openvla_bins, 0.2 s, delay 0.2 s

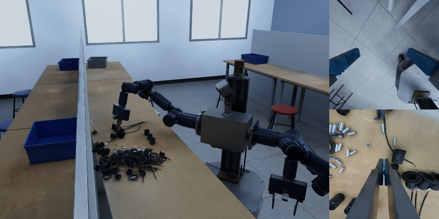R -326 136 1898, -19 96 19, -61 -26 75, 3. L 581 488 1318, -4 97 24, -87 -15 47, 92. Base. Head -58 32. Camera 871, 0 -94 -34

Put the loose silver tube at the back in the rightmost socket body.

146 127 135 135 135 123 5 128 128 128 128 128 128 254 128 128 128 128 128
